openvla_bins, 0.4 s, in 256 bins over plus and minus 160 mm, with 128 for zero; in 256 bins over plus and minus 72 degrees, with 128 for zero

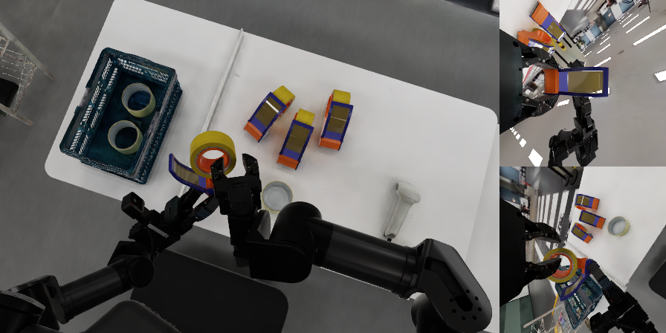R -35 -9 1001, -11 -48 87, -99 14 -5, 40. L -76 47 1094, 74 -56 -36, 10 63 -77, 60. Camera 1293, 1 -19 -98

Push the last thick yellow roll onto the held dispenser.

127 140 117 129 128 128 122 128 128 128 128 128 128 49
